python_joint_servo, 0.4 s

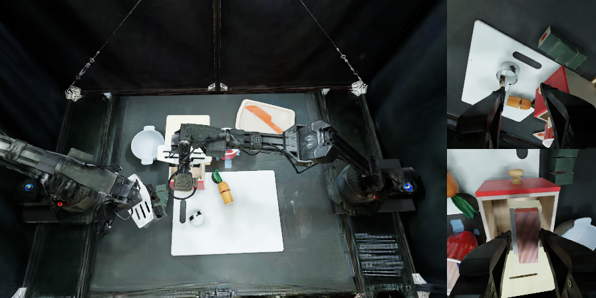R joints -6 44 -49 0 87 -93, 57 111 136, 0 13 -99, 2 99 13, 35. L joints -17 -21 43 1 49 132, -79 178 142, -8 -29 -95, 86 46 -21, 46. Camera -239 9 919, 40 -3 -91, -3 -100 1
right.servo_j([-0.107, 0.775, -0.860, 0.004, 1.513, -1.631])
right.gripper.move(0.035)
left.servo_j([-0.294, -0.370, 0.746, 0.021, 0.854, 2.312])
left.gripper.move(0.046)

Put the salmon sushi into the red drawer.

right.servo_j([-0.115, 0.766, -0.861, 0.005, 1.513, -1.636])
right.gripper.move(0.000)
left.gripper.move(0.045)
